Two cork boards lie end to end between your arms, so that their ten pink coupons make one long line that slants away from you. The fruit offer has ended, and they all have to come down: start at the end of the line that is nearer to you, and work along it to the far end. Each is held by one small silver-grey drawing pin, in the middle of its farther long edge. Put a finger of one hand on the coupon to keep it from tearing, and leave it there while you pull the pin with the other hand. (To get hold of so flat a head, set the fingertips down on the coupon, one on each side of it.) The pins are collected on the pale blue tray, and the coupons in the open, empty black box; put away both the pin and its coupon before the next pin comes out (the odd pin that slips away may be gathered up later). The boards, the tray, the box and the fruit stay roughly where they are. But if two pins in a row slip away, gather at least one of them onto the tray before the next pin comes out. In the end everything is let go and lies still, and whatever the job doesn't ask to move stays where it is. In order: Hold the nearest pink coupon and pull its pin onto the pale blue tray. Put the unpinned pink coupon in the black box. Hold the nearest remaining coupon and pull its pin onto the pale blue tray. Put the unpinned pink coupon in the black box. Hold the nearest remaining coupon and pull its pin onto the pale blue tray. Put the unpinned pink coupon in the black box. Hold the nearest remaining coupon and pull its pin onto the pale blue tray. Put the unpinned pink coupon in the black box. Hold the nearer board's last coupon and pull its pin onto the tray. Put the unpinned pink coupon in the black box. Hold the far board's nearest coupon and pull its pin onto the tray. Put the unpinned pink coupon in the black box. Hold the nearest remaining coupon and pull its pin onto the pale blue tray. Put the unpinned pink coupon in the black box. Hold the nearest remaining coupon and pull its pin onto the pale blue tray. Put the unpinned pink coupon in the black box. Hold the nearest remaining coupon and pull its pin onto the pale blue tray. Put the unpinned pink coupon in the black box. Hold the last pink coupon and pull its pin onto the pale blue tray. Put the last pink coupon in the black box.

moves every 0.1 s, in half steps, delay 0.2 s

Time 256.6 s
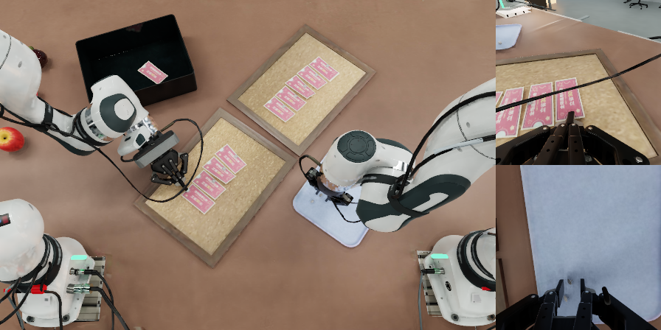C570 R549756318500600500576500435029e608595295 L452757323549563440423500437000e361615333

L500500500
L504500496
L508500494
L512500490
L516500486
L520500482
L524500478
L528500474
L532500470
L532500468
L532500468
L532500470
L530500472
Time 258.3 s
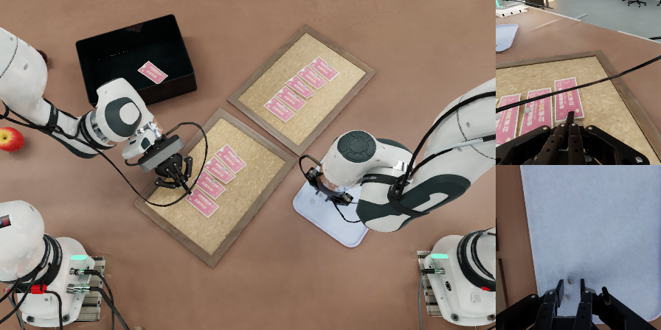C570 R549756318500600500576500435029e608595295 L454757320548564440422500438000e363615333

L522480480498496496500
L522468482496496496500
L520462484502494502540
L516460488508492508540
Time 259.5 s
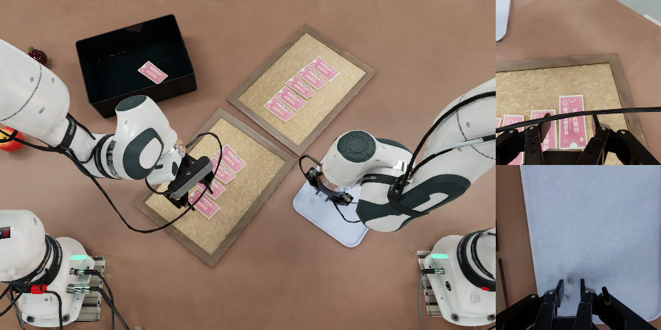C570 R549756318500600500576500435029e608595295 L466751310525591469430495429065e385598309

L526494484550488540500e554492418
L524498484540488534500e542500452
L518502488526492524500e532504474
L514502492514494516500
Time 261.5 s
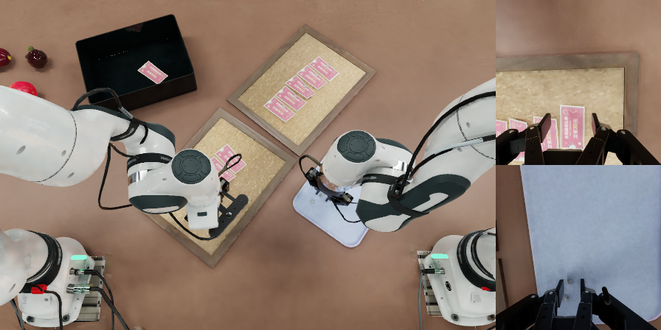C570 R549756318500600500576500435029e608595295 L471750307500600500435500424065e399594291

hold
L498512502500502500500
L496528504500506500500
L494540504500508500500
L496550504498508498500
L500546502498506498500
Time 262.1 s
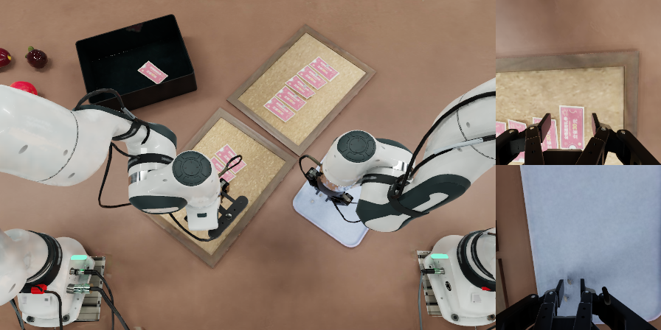C570 R549756318500600500576500435029e608595295 L471751307500600501434500425065e400595292

L504540500
L508528500
L508518500
L508510502
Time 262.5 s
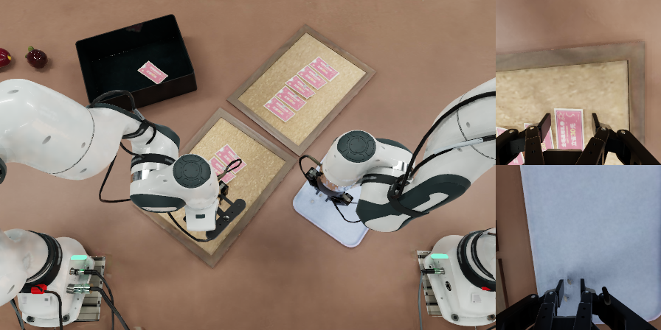C570 R549756318500600500576500435029e608595295 L469758307499600500431499427065e404598295

L506508502
L504506504
L504506502
L504506502
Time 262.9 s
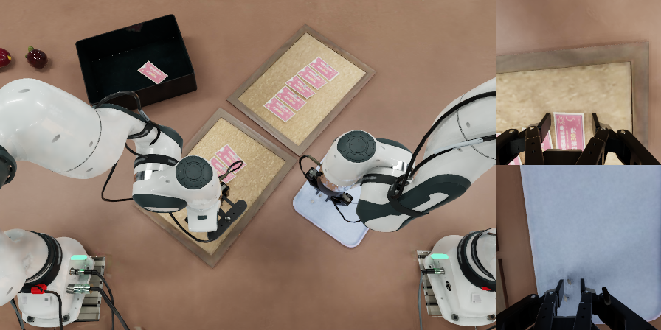C570 R549756318500600500576500435029e608595295 L470759307499600500431499427065e405599297

L504506502
L504506502
L504504502
L502504500
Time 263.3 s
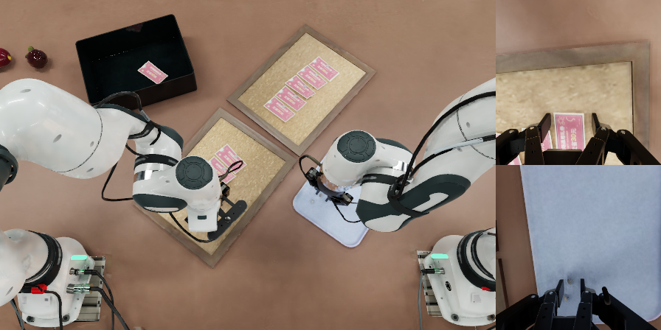C570 R549756318500600500576500435029e608595295 L470760307499600500431499427065e406599297

hold
L498502498498500500460
L498500498498500500460
L500500500500500500460
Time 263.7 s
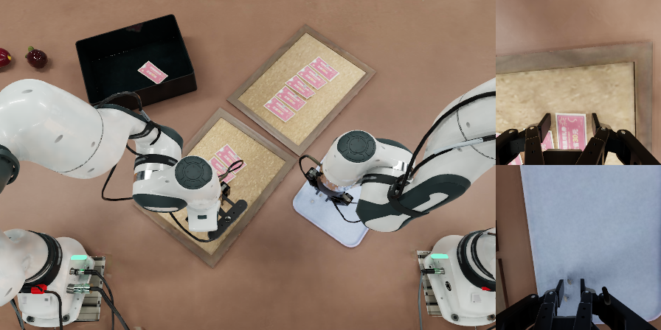C570 R549756318500600500576500435029e608595295 L471760307500600500431500427064e406599296

L500500500500500500460
L500500502500500500460
L500500502500500500460
L500492502
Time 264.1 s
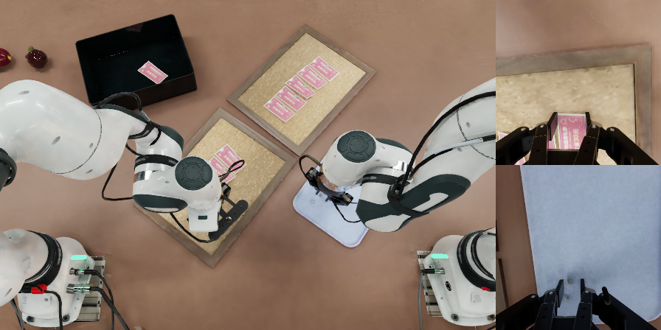C570 R549756318500600500576500435029e609595295 L471759307501600501431501428045e405599296

L500486502
R494480500 L500474502
R488458502 L498462500
R452446508 L494442508
R422436516 L484422518
R394444520 L462406564
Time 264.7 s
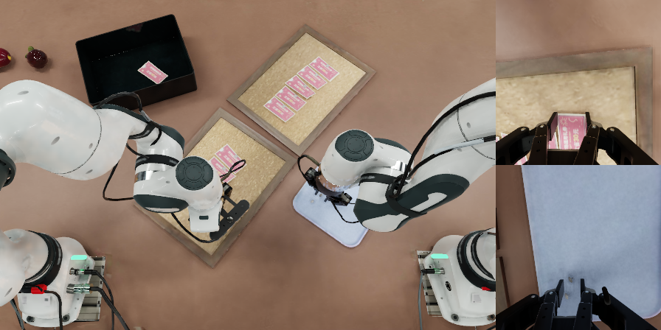C570 R548755317500600499576499435029e609595294 L473758307502600501431502428045e405598295

R380460520 L440396606
R370478514 L418406642
R364496510 L406422656
R360510510 L402438656
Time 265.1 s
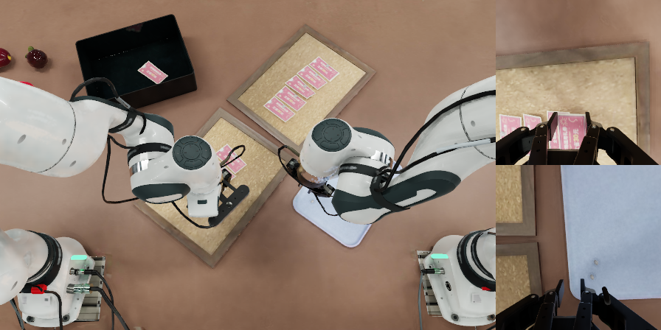C570 R531745322500600502577501436029e607596294 L470746320502600500431502428045e396594292

R358518516 L406448650
R358522522 L414450648
R358520524 L424448648
R356518526 L428448648
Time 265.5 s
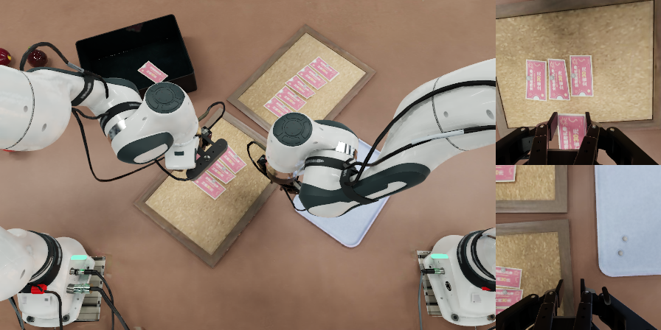C570 R512744323499600501577501436029e599601299 L457739346501600503431503427045e389591292

R356516524 L432448648
R356514524 L434456648494502498490
R356516524 L438466650492502498490
R368524522 L440482652492502498490
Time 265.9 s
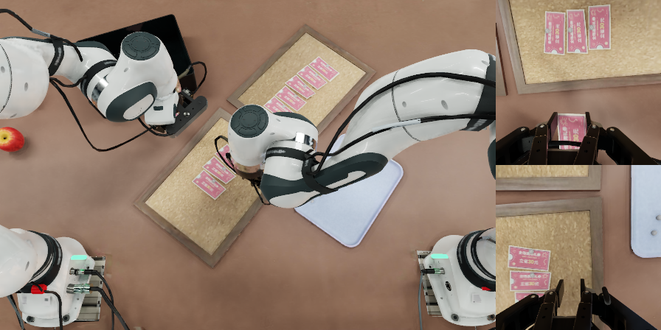C570 R492743326500600500577500436029e589610304 L445731371500600504431503427045e386592296

R380532522 L444492656490502498490
R410538516 L446510658490502496490
R434540512 L446522660490502496490
R460532508 L456566640492502496490
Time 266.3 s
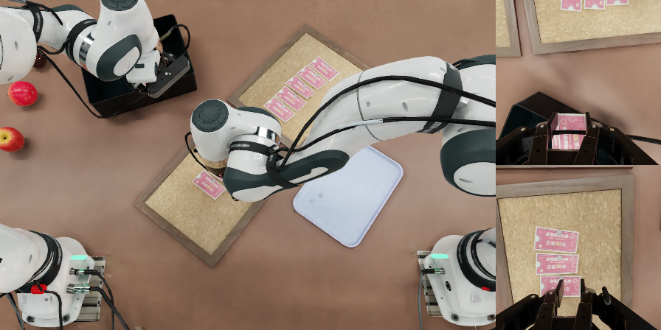C570 R476745329500600499577500436029e580619307 L433728395499600504432503427045e385596306

R476520506 L464604618492502496490
R486510504 L482628578492504496490
R492504504 L496634552494504496490
R494504502 L504604532496504496490
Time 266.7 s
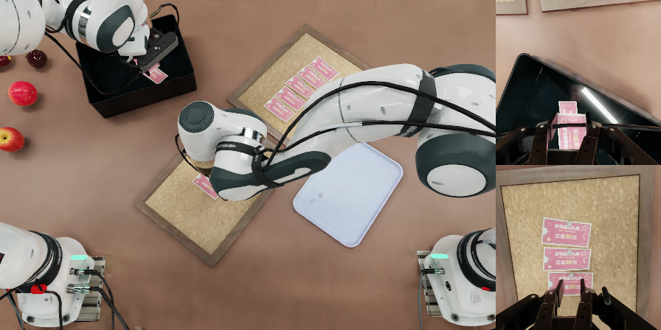C570 R472748329500600499576499436029e576625308 L425739413499600502432501426045e386605320

R494504502 L506570522498504496490
R494506500 L504530516500506496490
R494506500 L500506512
R496506500 L498492508
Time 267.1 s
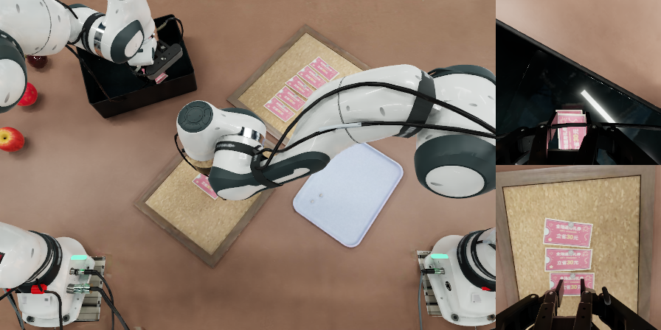C570 R471748330500600500576500435029e575625307 L426756417500600501432501426045e388614330

R498504502 L498490506
L496492504498504498514
L496496502498504498514
L496496502498504498514
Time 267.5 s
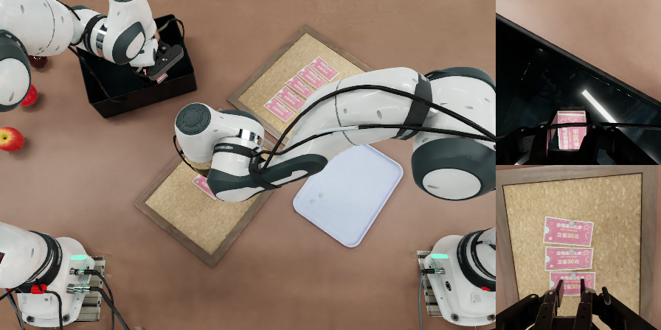C570 R471749330500600500576500435029e575626307 L426756417500600501432501427045e389615331

L496496502498504498507
L498496502
L498494502
L498494502
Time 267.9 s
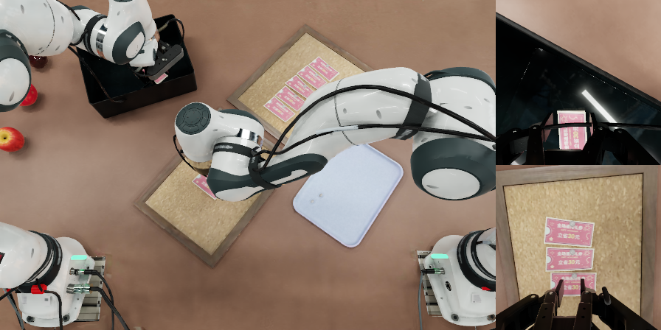C570 R471749330500600500576500435029e575626307 L426756417500600501432501427059e388616331

L500496500
L502496498
L504498496
L504498496
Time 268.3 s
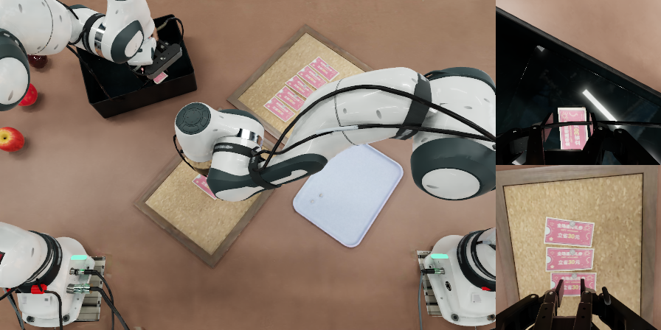C570 R471749330500600500576500435029e575626307 L425756418500600501431501428059e388616332

L504500496
hold
hold
hold
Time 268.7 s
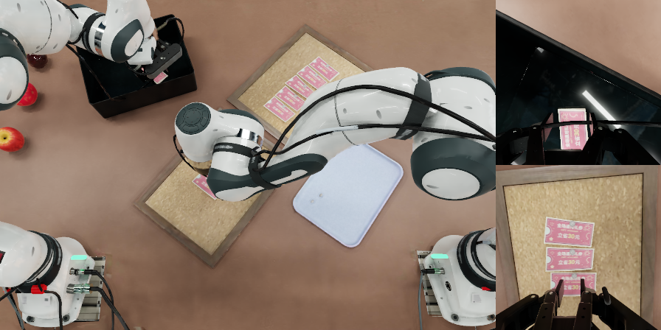C570 R471749330500600500576500435029e575626307 L425756418501600501431501428059e387615332

hold
L500480496
L502458494
L504406488
L504356480
L510326454500498500460
L516316426502498500460
